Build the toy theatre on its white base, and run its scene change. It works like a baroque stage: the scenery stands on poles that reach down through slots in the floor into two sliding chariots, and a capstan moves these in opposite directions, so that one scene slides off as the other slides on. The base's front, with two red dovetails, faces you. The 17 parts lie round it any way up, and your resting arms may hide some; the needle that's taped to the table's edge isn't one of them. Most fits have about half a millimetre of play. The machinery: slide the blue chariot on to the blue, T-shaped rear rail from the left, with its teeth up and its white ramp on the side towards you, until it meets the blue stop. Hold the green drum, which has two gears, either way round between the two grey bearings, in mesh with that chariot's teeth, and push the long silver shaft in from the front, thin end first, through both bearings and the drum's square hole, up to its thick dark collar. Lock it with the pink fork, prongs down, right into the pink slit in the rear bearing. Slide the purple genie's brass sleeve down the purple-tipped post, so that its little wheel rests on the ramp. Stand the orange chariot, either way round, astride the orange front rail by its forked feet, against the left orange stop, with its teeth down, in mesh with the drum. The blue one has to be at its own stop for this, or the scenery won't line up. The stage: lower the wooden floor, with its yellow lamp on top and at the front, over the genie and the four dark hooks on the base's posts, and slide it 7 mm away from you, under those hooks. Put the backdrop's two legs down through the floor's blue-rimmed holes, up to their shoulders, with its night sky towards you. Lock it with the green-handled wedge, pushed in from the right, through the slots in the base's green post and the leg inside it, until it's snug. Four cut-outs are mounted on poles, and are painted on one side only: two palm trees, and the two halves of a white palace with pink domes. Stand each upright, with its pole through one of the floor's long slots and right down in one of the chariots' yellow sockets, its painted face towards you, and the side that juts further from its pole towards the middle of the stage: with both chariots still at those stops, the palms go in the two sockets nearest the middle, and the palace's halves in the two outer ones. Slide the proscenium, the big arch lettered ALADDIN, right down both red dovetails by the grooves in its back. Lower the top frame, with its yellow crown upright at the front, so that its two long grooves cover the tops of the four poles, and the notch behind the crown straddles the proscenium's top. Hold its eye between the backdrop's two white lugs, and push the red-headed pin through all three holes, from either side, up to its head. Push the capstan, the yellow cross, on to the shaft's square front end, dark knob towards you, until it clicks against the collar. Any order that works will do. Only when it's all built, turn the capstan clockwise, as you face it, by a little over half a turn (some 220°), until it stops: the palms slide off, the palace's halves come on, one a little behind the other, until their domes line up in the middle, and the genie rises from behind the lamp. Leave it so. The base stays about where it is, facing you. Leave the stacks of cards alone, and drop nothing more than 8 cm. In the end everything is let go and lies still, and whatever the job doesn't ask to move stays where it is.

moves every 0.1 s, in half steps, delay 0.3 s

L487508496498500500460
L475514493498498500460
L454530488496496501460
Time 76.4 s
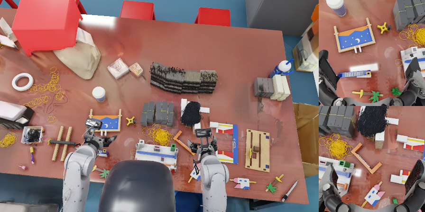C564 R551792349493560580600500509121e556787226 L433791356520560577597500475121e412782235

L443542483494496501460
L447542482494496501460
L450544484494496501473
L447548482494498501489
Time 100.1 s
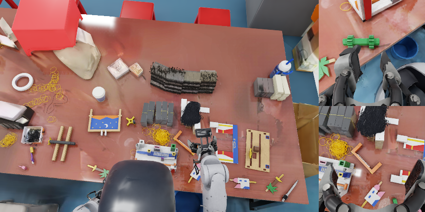C564 R551792349493560580600500509121e556787226 L452837301556550566577499436032e370754219

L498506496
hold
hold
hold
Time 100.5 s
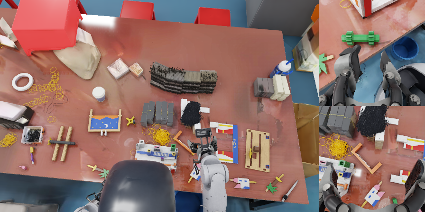C564 R551792349493560580600500509121e556787226 L452839299556548567577499436032e371755218

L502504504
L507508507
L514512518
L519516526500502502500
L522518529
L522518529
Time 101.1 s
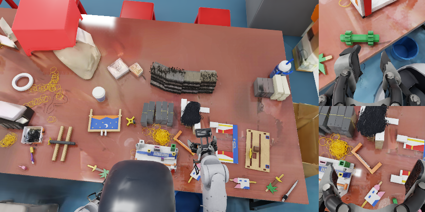C564 R551792349493560580600500509121e556787226 L453841300556549567577499437032e372756219

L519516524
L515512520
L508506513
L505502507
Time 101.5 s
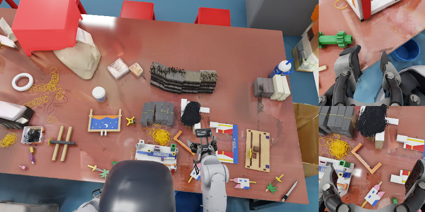C564 R551792349493560580600500509121e556787226 L457844305556549567577499436032e376761221

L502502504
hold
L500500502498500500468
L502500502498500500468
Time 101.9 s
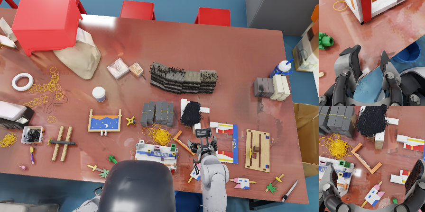C564 R551792349493560580600500509121e556787226 L458845307556549567577499436032e378763222

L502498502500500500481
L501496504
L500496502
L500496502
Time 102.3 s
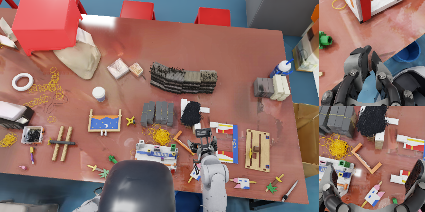C564 R551792349493560580600500509121e556787226 L458846307556550566577499436000e378764222

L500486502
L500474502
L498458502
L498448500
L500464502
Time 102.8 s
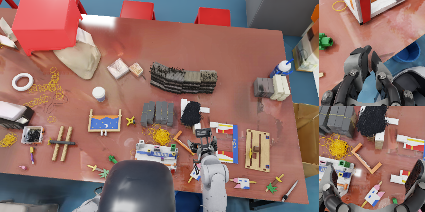C564 R551792349493560580600500509121e556787226 L459844307556550566577499436000e378763222

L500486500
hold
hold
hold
